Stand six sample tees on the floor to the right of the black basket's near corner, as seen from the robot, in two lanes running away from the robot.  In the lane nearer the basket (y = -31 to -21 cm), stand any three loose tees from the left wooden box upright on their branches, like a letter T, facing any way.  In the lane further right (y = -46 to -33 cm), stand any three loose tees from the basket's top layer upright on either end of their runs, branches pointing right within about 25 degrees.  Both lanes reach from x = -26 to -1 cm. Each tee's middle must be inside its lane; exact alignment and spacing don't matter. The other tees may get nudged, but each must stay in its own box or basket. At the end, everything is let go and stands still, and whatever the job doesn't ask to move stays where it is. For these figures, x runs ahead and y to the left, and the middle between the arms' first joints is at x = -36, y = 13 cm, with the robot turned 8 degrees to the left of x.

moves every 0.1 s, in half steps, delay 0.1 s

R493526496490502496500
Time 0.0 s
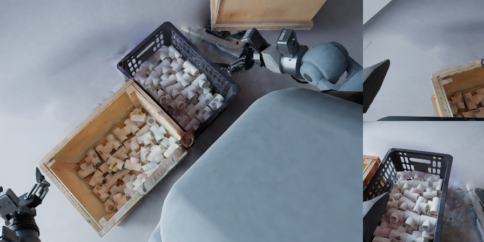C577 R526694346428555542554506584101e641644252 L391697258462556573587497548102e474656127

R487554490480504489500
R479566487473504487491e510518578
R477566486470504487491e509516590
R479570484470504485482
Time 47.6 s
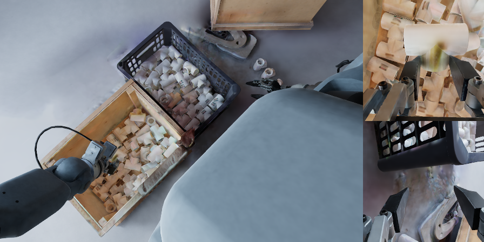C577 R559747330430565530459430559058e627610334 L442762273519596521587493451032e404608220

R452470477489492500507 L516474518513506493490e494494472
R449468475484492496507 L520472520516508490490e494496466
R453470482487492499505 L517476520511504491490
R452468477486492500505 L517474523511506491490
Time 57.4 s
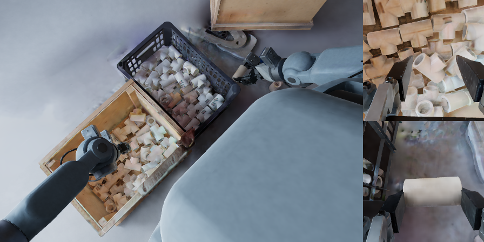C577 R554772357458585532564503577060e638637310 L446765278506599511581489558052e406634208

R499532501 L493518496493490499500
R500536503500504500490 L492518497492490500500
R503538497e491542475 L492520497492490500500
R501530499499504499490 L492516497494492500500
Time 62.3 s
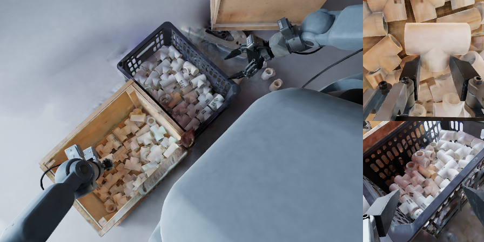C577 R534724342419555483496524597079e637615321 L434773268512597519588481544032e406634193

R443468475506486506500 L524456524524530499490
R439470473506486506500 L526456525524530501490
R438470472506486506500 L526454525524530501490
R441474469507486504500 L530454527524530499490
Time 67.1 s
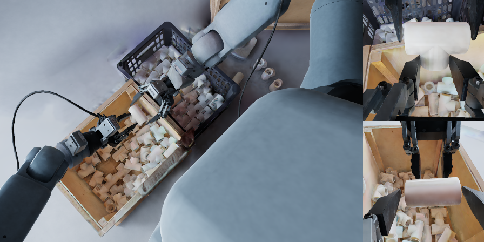C577 R467714297428547450441496581066e571608361 L467722302566557549559502419032e403622192

R500502506501502501460
R501502504500500500460
R501502504500500500460e492492500 L500498500500498500521
R501502504501500499460e490490501 L500498500500498500521
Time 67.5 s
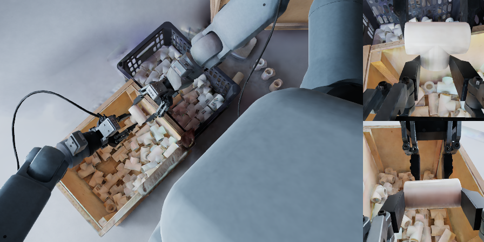C577 R467714298427547450442495581060e572608361 L467722302566557549559502419033e403622192

R523488517500504497490 L494494494500500500518
R543470531499510496490 L487490487500500500506
R554464539499512496490 L483486486
R533474521499508499490 L491492489
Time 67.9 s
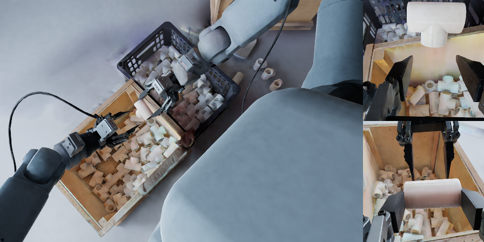C577 R474710303426549454446497584060e580605360 L465720301565557550559503420052e403621190

R537486520497512497490 L491496489497500503500
R554490528494516494490 L486500483496500504500
R561490532494518494490 L482502482494498506500
R559494531496518496490 L483510480492496506500
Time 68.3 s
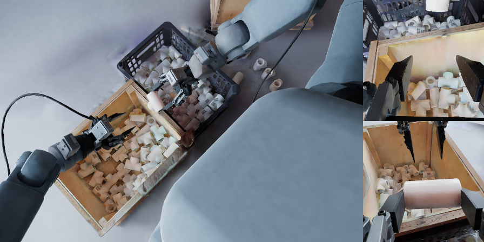C577 R483708309423550460455501589060e595603355 L462720299563559550560502420052e403619188

R562500528494518494490 L486514480490496507500
R562506528494518494490 L484516482492498509500
R558506530497518494490e599522438 L487520484492496509500
R561510532497520492490 L486528486489494509500e501506493
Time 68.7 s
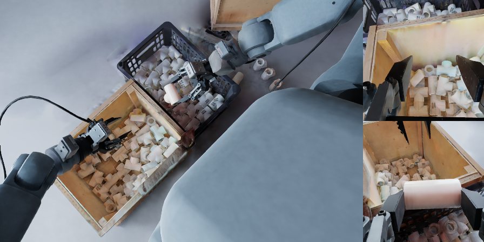C577 R495709315421553469466505594060e614605344 L458722296559565548562501422052e403618186

R557508531496520493490 L489530486489496509500
R555506532499520493490 L489528489490496510500
R557508534500522489490 L489530489489494511500
R550504535501522490490 L493528487489494509500
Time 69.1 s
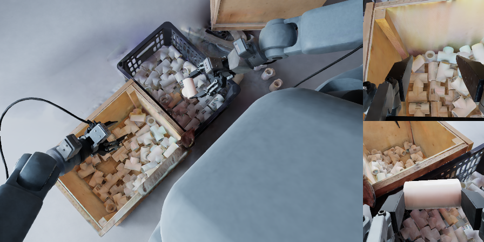C577 R508712322422560480481508598060e633613326 L455729294552573545566499425052e403618186

R551504534501522490490 L493530487490496510500
R558508532501522487490 L489532489490496510500
R555508530501520487490 L490530487490496510500
R554510528501520487490 L487530487490494510500
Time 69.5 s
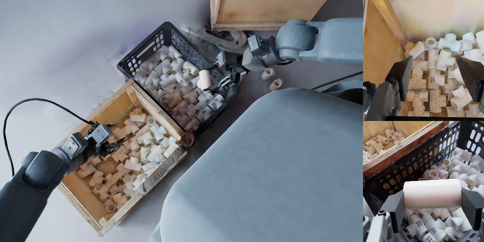C577 R519714329426567493497508600060e644617308 L452734293545579541569499427052e403618188

R559514528501522487490 L489530486489494511500
R558514527501522487490 L490530487490494510500
R558516524500520489490 L491530489492494511500e501516501
R557518522500520492490 L489534486493494513500e501518501
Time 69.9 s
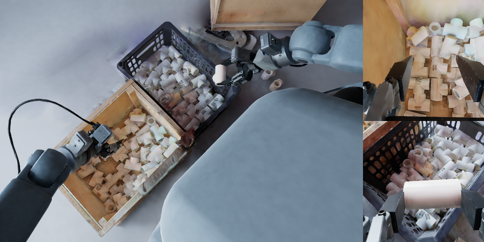C577 R530718335433574504513507599060e648616297 L448740291536585538572500431052e403619190

R559522522500520492490 L493528490494494511500
R562526520500518492490 L490528490493496513500
R562530520500518494490e507504456 L491532489493496513500
R559532517499518496490e506508460 L490532487493496513500
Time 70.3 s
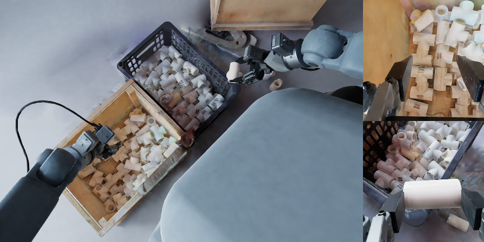C577 R543723339438578513526505596060e650615289 L445746290526590536575505434052e403622192

R552540513499518496490 L489532486493496513500
R548548511499518496490 L489532489494498514500
R545550508497516497490 L490532487494498514500
R540556508497516497490 L490532487493500513500
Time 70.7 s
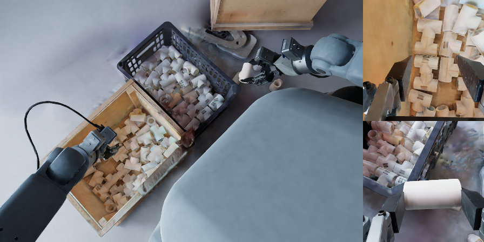C577 R553731342443580519538505592060e650617284 L441751289516593533576510436052e403624195

R535562507497518497490 L490532487493502513500
R530562504497516497490 L489532489493500513500
R523566503497516497490 L489534486492500514500
R517570503499516496490 L490536487490502513500e500502545
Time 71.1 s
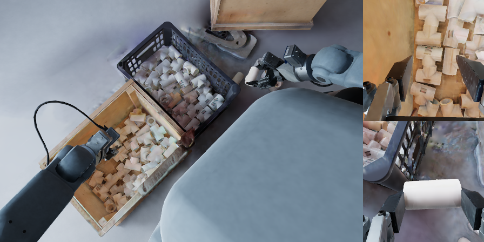C577 R560744344448582525549505587060e649623283 L439757288507595529575514435052e403626200

R514570500497514497490 L489534489490504513500e502496549
R511570500497514497490 L482532490490504516500
R510574501500514497490e486560489 L482532490490502513500
R507572499500514497490 L489532489490502510500
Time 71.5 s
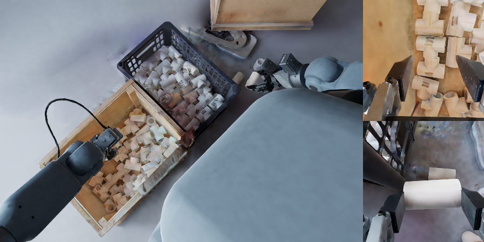C577 R563758344453583529557503582060e647632283 L437763287500597523572516433052e404627209

R504572499499514496490 L487530487489502511500e507496552
R500574503499512496490 L489528489490502513500e509492559
R499568501497510497490 L484524493493502513500
R499542501499506499490 L487516490496500507500
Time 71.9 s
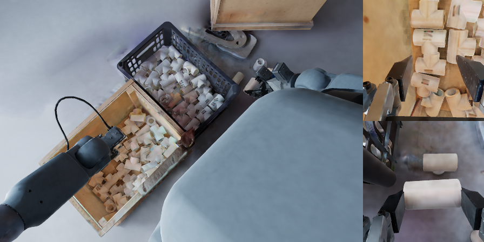C577 R564772345458585532564503576060e644643280 L434768286492598517571518431052e406627218

R497534500500504500490 L491514492496500504500e506486537
R494536500 L494514492494500506500e509480548
R496538499500502500490 L489510497496502507500
R496530501 L489510494497500506500
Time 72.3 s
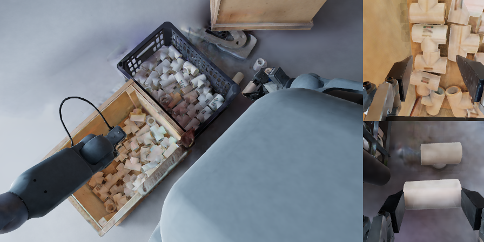C577 R564778345460585533566502575060e642648280 L434770286490598515570518431052e407625225

R496524501 L490508493e509486534
R496520501500502500490 L497508492497500503500e511478542
R494512500 L491504494
R494510500 L491506494
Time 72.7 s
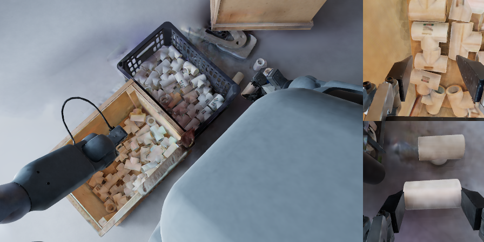C577 R564782345460586533567502574060e640652280 L433772285488598514570518431052e409623231

R496512501 L494506494497500503500e511484534
R494514500 L494508494e516480547
R494514500 L490506499497502506500
R494510500 L486506494497500506500
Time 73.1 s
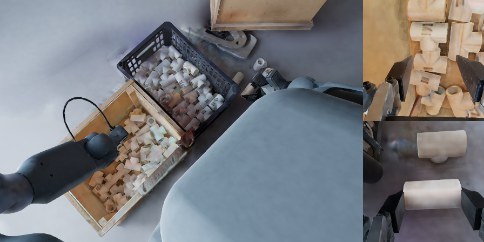C577 R564784345461586533567502574060e639653280 L432773285487598512570518431052e410621236

R494506500 L496504496
R492502500 L499502493e506492514
R492500500 L499502493e506492514
R493500501 L496500496
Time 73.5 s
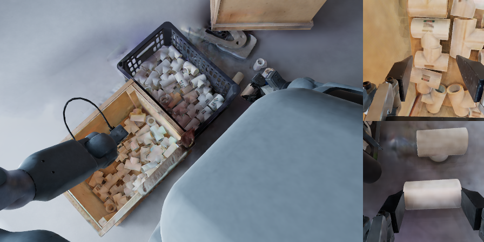C577 R565785345461586533567502574060e639654280 L432773285486598512570519431052e411620238

R494500500 L497502494
R496500501 L500502497
hold
hold
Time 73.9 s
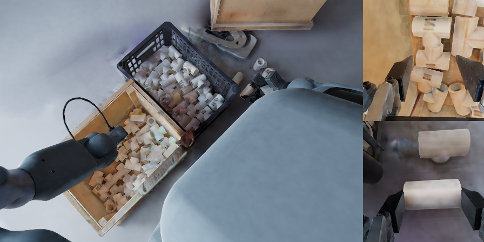C577 R564785345460586533567502574060e639654280 L432773285485598512570519431052e412620239

hold
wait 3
R500504500 L496526504499500499500
R500508500 L490554510497502497500
R500508500500500500520 L487562507496502499492
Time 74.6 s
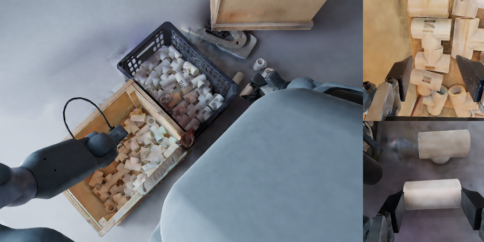C577 R564786345460585533567502574060e638654280 L432778286487599511570517430052e413623240

R500504497500500500520 L484556507497500500492
R500502497500500500518 L487546507500500500494
R500500497500500500506 L490540504
R510480490 L493536501
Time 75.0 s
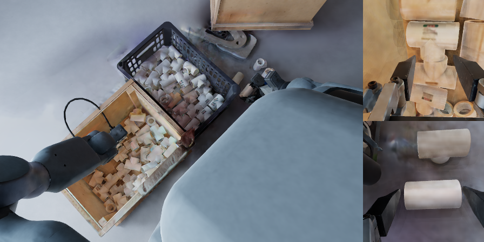C577 R564786345460585533567502574078e639653280 L429787287487599511570517430045e416630243

R520458483 L494534503
R508438480503490503500 L494522500499500499460
R487430482506480508500 L496508499499500499460
R483448486506484508500 L499502499500500500467
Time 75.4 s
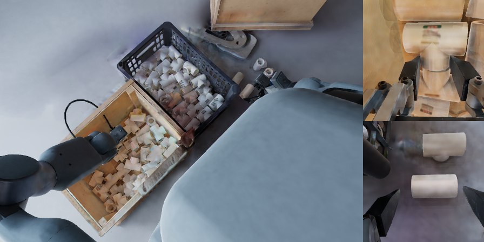C577 R564776341455584532562503579078e643646280 L429792287488599510570516430033e418634244

R480452486506484508500 L500500500499500501469
R470442482506478511500 L500500500499500501469
R470438485507478510500 L500500500500500500469e496506490
R469440483507478510500 L500488500e490494487
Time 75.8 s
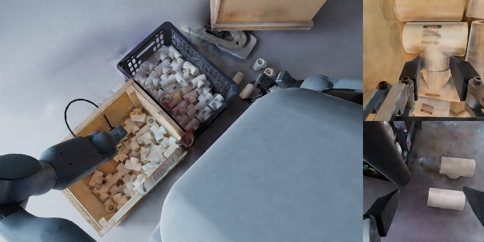C577 R560765338446579529551503586078e646637282 L429792288488599510569516430033e417633244

R463438480507476510500 L501474499
R463440483507478510500 L503466503
R462440482506478511500e507468504 L504462504504502499490
R463440480506476511500 L507462504506502494490
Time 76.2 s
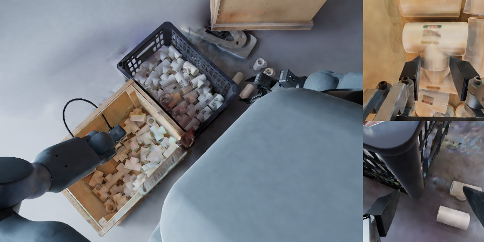C577 R553753333435573523536502593078e648630284 L429786287488599511569516430033e415630241

R462440485507478510500 L508462503506500494490
R459440485506478508500 L507462504507500493490
R455440480506476508500 L513462507510502490490
R453440482507476510500 L511460506510502490490
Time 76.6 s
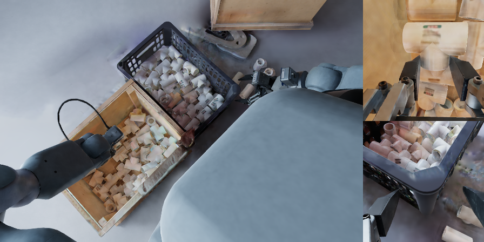C577 R545741330428568515520500598078e649625286 L430779288493598516570516431033e412624237

R473464487503486506500 L508474503506502494490
R472466489503486503500 L511476503507502493490
R460456483504480504500 L517470506511502489490
R448444479504476507500 L516464504513500487490
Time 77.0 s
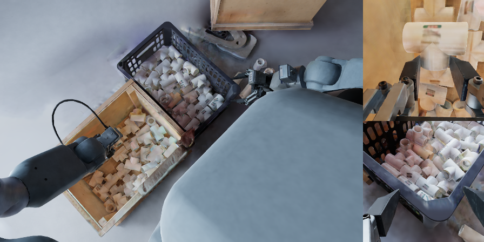C577 R539733326424564507508498600078e649622290 L433774289500597523571516431033e409620232

R466464486503484506500 L513476501507500493490
R460464486501482504500 L518470504510502490490
R448458479503476503500 L528456511517502483490
R435450480504474504500 L528446511520500480490
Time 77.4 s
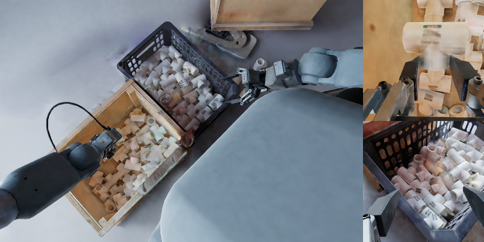C577 R531725322422562497493497600078e647620296 L437767291509594532572516433033e406617225

R438458480503478503500 L533446510520500480490
R438464480501478501500 L535448510520500480490e486494435
R436466479499478501500 L537448511520500480490e489500435
R433470479497478500500 L538446515521498482490
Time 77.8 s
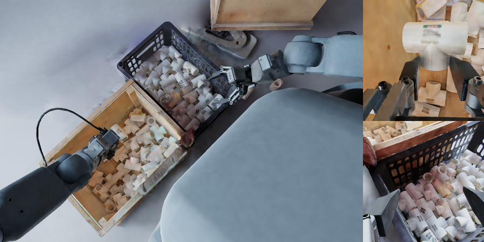C577 R519718318422561485478496597078e643619308 L443756293521587545575515435033e403614213

R435476478499478499500 L540448517521496482490
R435480478500478500500e442482601 L538448515520492483490
R436484479499478501500e406438635 L535448515521492484490
R442486482497478503500 L540446514521494484490
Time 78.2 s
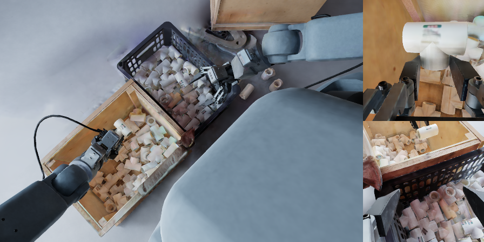C577 R506713314425560472464498593078e630613328 L450746296529576558579515441033e402615204

R467496490500484500500 L524470507511496491490e501512465
R469502486499484501500e390446574 L527468510511496491490e501514465
R453494479496482510500e397474561 L534454514514506491490
R436486482497476514500 L541444515516516490490
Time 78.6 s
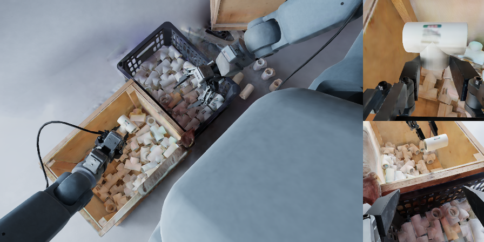C577 R496710311427556461452497588078e606599349 L457738298533568565581515443033e402616197

R442488485496482513500 L533446518516518490490
R446488489500488511500 L521456516514514491490
R462492490500492508500 L513470510510510496490
R469494492499494504500 L510474510508508497490
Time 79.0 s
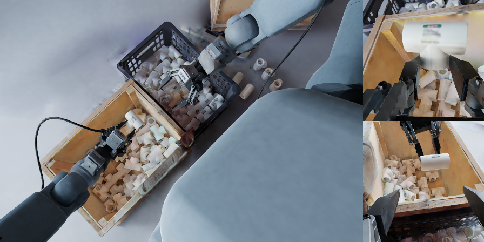C577 R487708308427549453444494582078e592599356 L463730300545559567576515437033e402615195

R472496494500496503500e482512507 L511476511508506494490e501508487
R473494493e490512504 L509478511508506494490e503510486
R477494494500498503500 L507484507507504496490
R486496497 L504490504
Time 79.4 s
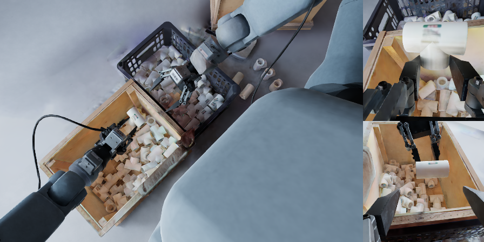C577 R482707307427548452442494581078e588600358 L465725301549554568574515434033e402616194

R489498497 L506492503503502497490
R489500497 L507488504504502496490
R487498496 L506488506506502497490
R489498497 L506488506506502497490
